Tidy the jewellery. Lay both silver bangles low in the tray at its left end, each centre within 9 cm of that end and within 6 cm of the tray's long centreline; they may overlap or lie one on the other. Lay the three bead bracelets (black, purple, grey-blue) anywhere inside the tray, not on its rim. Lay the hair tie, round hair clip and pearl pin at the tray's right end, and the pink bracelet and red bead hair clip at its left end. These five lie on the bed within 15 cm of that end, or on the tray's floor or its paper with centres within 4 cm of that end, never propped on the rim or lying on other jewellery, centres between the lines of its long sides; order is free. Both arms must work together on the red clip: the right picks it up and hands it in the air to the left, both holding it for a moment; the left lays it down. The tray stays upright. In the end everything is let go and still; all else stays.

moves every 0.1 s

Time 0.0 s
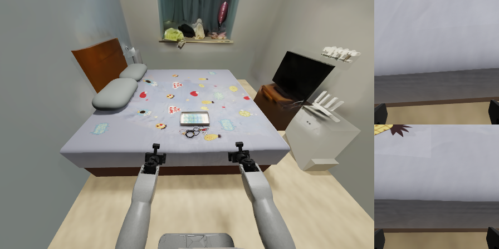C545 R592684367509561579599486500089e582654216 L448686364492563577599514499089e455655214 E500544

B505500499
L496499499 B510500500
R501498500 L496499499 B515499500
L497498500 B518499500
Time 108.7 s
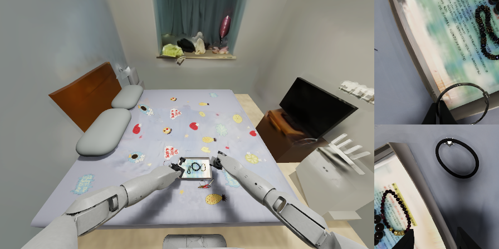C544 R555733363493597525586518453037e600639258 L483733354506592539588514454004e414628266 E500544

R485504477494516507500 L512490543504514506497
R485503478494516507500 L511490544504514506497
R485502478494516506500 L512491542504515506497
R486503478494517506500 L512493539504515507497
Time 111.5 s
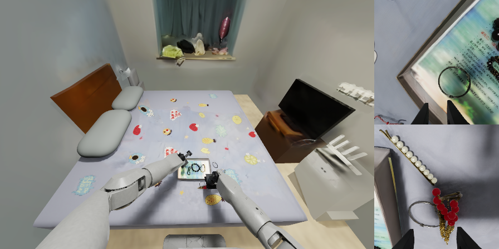C544 R539745331480598508507510401037e586650233 L490738376507593537567523430016e436625283 E500544

R495501497 L496500505
R498501498 L498498506
L498498506
L497498506
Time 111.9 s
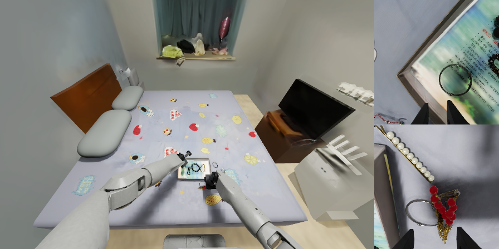C544 R538746330480598508507510401037e586651233 L489738376506593536567523430016e436625283 E500544

L498498505
L499498503
hold
hold
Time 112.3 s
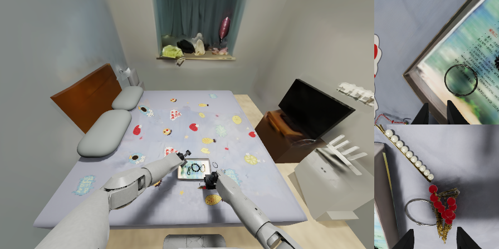C544 R538746330480598508507509401037e585651233 L488738377506593537567523430016e436624283 E500544

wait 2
R499500498
R498501496
R497502494
R496502494500501500500
R497504496
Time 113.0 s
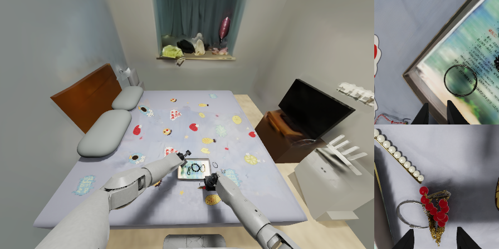C544 R537747328480598508507509401037e585651232 L488738377506593537567523430016e436624283 E500544

R498506499e491501497
R499503501e491501498
R497503500
R498505500
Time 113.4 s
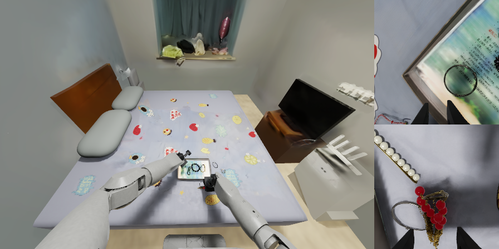C544 R536750327480598507507509401037e582651231 L489738377506593537567523430016e436624283 E500544

R501503501
R501503502
R501504502
R500502502
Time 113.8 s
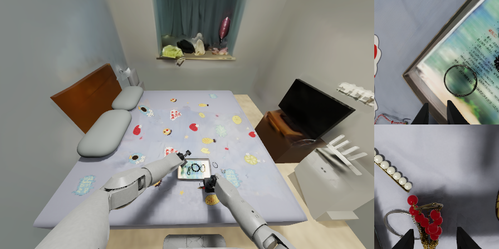C544 R537752326480598507507509401037e581651231 L489738377506593537567523430016e436624283 E500544

R500502502
R500503503
R500502503
R499502503e492500500
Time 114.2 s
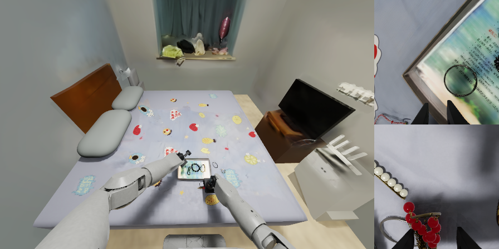C544 R537754327481598507507509401037e580651232 L489738377506593537567523430016e436624283 E500544

R499504503e491500501
R497502502
R498503500
R499504501
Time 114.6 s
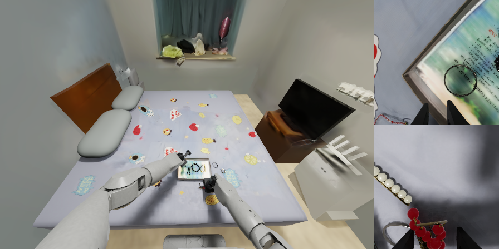C544 R537755327480598507507509401037e578652232 L489738377506593537567523430016e436624283 E500544

R499503501
R500500500
R500500500500500500500
R500500499
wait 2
R500497500
R500495500
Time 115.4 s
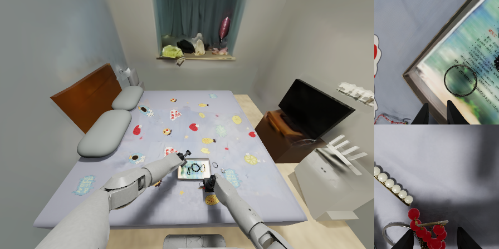C544 R537755328480598506507508401038e578651233 L488738377506593537567523430016e436624283 E500544

R500496500500500500462
R500498499500500500462
R500498499500500500478
R501498500500500500480
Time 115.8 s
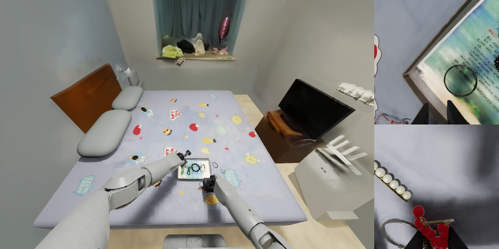C544 R536755327480598506507508401022e578652232 L488738377506593537567523430016e436624283 E500544

R501498500500500500480
R501498501500500500480
R501493500
R501489500
R501480501503500501490
R502474501505500501490
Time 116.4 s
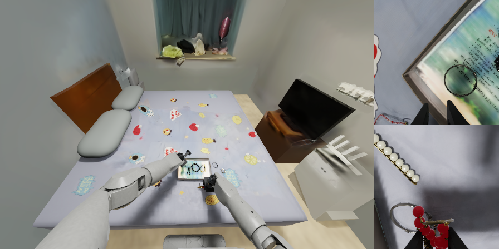C544 R535749328479597509508511401022e580652230 L488738377506593537567523430016e436624283 E500544

R502472498506500502490
R503474497507501502490
R504478498506501501490
R503482499505500501490
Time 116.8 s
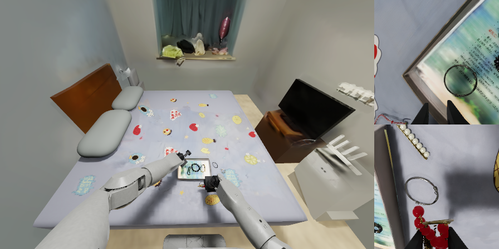C544 R535740326477596517507519402022e585652222 L488738377506593537567523430016e436624283 E500544

R502490500503500501490
R503495501
R502498502
R502499502
R502498502
R502498502
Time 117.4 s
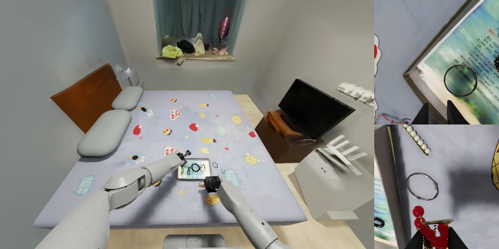C544 R536738326476595518507520402022e586652220 L488738377506593537567523430016e436624283 E500544

R502499502
hold
hold
hold
R496498500500495499490 L503497490502501498525
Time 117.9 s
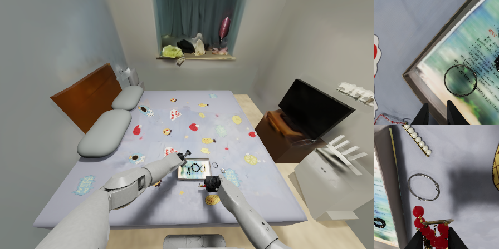C544 R536738326476595518507521402022e586652221 L489738377507593537567524430022e435625283 E500544

R491497499500489499490 L505495481503502496525
R488496501501484498490 L507496469503503494513
R486495502501482498490 L501502459503503494500
R487495502501482498490 L498504453502503494500
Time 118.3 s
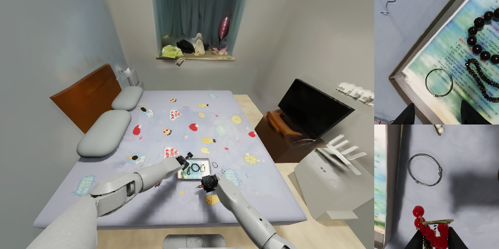C544 R530736326474596514529522407022e589651225 L494733369517589543566522428041e425625277 E500544

R488495503501482498490e512494522 L501503453502503493500
R488495502501482498490e513493523 L504500457503503493500
R490494503500482498490 L504498459504503494500
R492494505501486499490 L505497459504503494500e476506468
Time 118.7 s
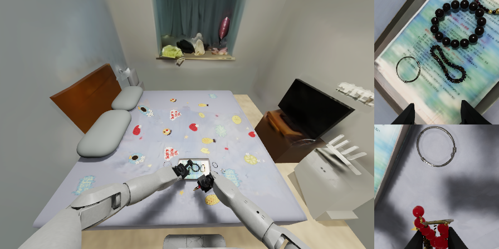C544 R524735325473596508553522418022e592649233 L497731354528584547565520426041e414626268 E500544

R495495506501488499490 L505498458504504493500e478506468
R497497503500494500490 L504501454504503493500
L504501453503503494500
R500501497 L505499455504503494500
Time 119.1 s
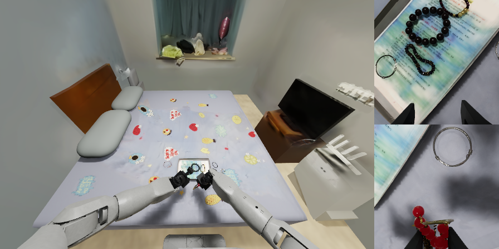C544 R523734328473596508558523422022e594648237 L500729340538576552563519425041e406628258 E500544

R500501497 L506497458505503494500
R500501497e507496505 L505497458504503494500
R500500498e508496506 L505498457504504494500
R502499501 L505498458505503494500
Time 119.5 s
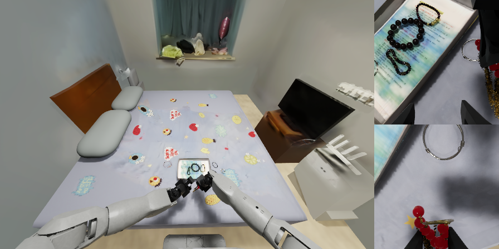C544 R523735325473596505559521422022e595647238 L504726326548568556561520424041e401628250 E500544

R501497505 L504499461504503495500e490503473
R499498502 L503500471502502497500e494503479
R498499499 L507504477502502495500
L511505482504502494500
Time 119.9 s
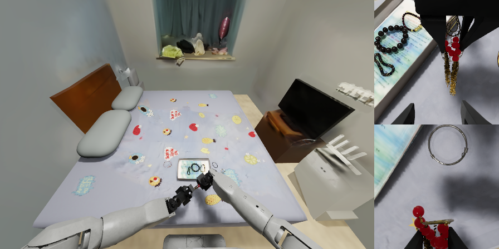C544 R523734326473596506559521422022e595647238 L506725317555561558560520423041e399629244 E500544

L512505485505502495500
L510506484503502496500
Re505497504 L510506489501502497500
Re506497504 L507506496501501498500
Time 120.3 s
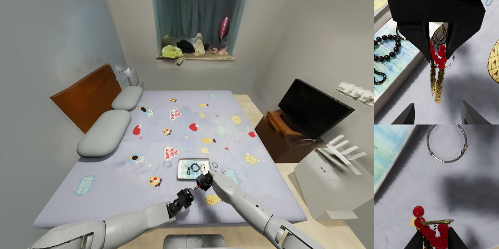C544 R522735325473596506559521422022e596647239 L509727314559555559559520422041e401631242 E500544

R502499502 L505506500
R501499501 L506505500501500499500
L507505500502501498500
L507505500
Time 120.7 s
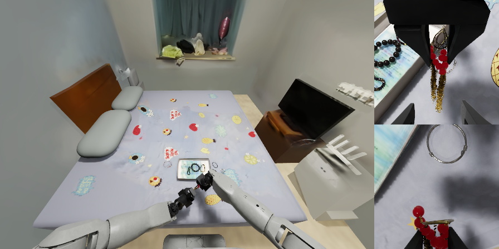C544 R523735326473596506559521422022e597647239 L511728316560552560559521422041e403632243 E500544

L504504498
L502502496
L501501496
L500501496
L500501497
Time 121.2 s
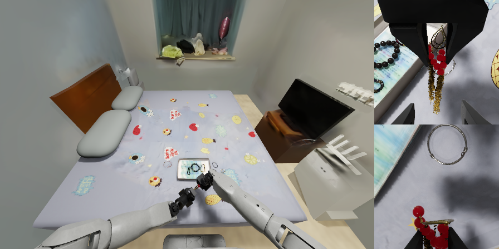C544 R523735326473596506559521422022e597647239 L512729316561552560559521422041e404633243 E500544

L500501497
L500501498
hold
hold
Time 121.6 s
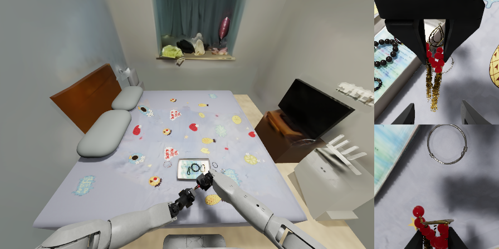C544 R523735326473596506559521422022e597647239 L512730315561552560559521422041e404633243 E500544

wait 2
L504502506
L507505511500500499500
L507503510
L508501510
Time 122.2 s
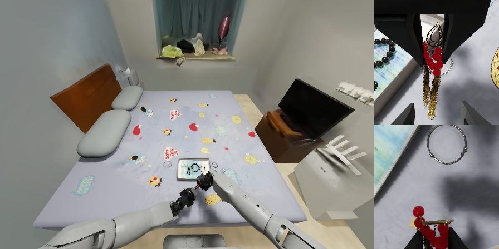C544 R523735326473596506559521422022e597647239 L514732317561552559559521422041e407635243 E500544

L506502510
L505502512
L505499511
L505498512
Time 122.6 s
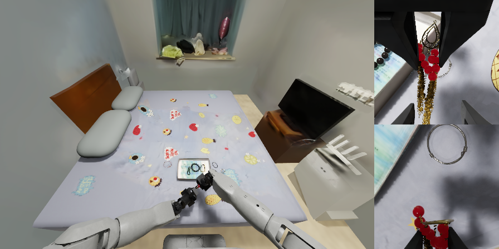C544 R523735326473596506559521422022e597647239 L516735318561553559559520422041e410636244 E500544

L505498512
L505499513
L505499512
L503497510
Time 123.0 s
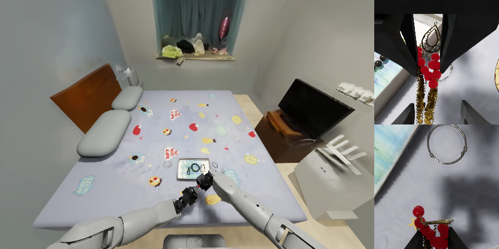C544 R523735326473596506559521422022e597647239 L518736320561553559559520422041e413637245 E500544

L502495508501500499460
L500495508501500499460
R500498502 L500495506501500500475
R499498502 L501496504501500500487
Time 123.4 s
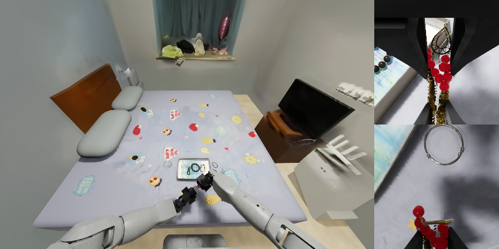C544 R523735326474596506559521422022e597647239 L517736321561552560559521422013e413637246 E500544

L501496504501500499487
L501496503500500499487
L501496503
L501497502
L501497502
L501498501
L501498501
L501498500
L501498500
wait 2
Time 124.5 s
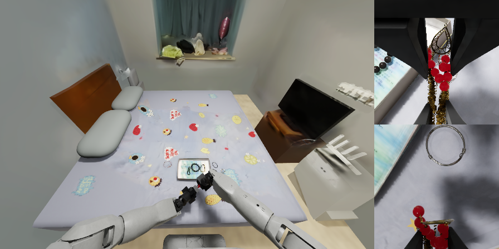C544 R523735326473596506559521422022e597647239 L517736322561552560559520422013e413637246 E500544

R501499500500500500524
R500499500500500500524
R500499500500500500520
L497502500
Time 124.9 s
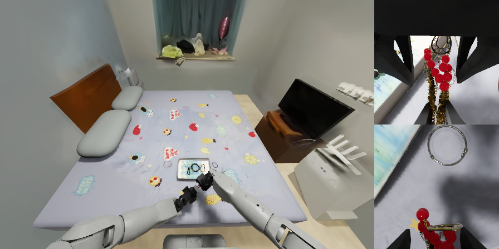C544 R523735326473596506559522422043e597647239 L518734322562551560559520422013e413637246 E500544

L496503500
L497502500
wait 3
L490500493
L482500486499501500490
L473500480497501500490
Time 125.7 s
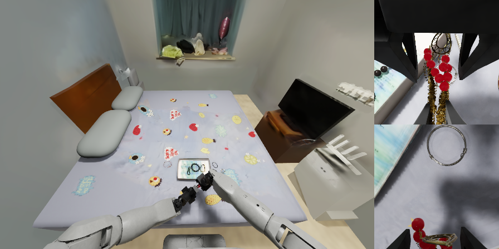C544 R523735326473596506559521422043e597647239 L516733321563551559559520422013e410635245 E500544

L464503478497501500490
L461505482496501500490
L460505489495501500490
L463502503496500500490
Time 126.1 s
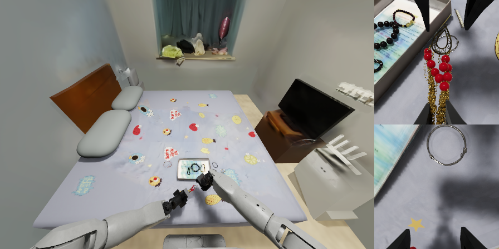C544 R523735326473596506559521422043e597647239 L501735316564554555557515419013e401631242 E500544

L465500514498500499490e487491496
L468500518498501499490e491493498
L467501520497500500490
L469503516497501500490
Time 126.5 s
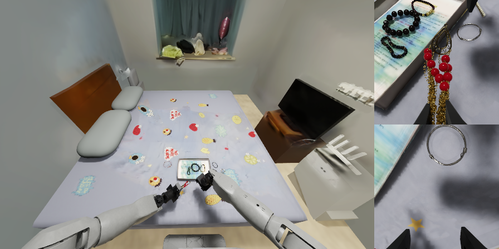C544 R523735326473596506559521422043e597647239 L489735322565555552556511418013e397628243 E500544

L469502518497501499490
L467499525
L466496528499500500490
L468497526498500500490
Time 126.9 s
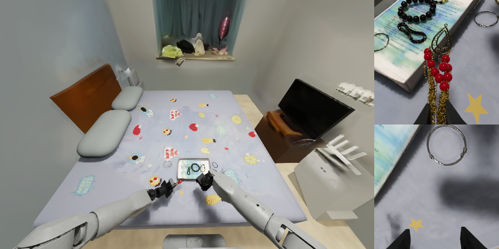C544 R523735326473596506559521422043e597647239 L477737330567557549555507417013e395626245 E500544

L468498524498500500490
L468498524498500499490
L468498524498501499490e502499505
R506501502504500496477 L468498525e504500505
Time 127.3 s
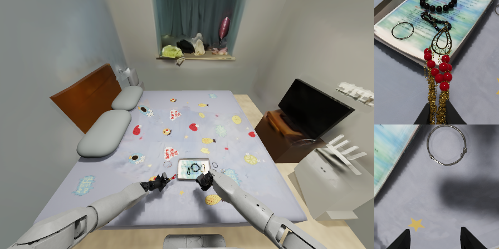C544 R524735327474596507559521422038e597646239 L463736340568558546554504416013e396624248 E500544

R513503505507500492477 L469500523499500500490
R519504507510499489488 L475511516496501500490
R522504508511499487500e514493505 L480515520497501499490
R524504509511499486500e515492508 L493521520
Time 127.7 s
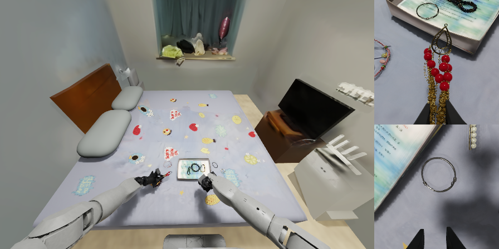C544 R530738327490598519563521425019e600646239 L451741346568560543553501415013e401627253 E500544

R526503512511499486500 L504528516
R524500516512500487500 L512528509
R521502512511500487500 L516525504
R520506507506499489500 L511512503500500499520
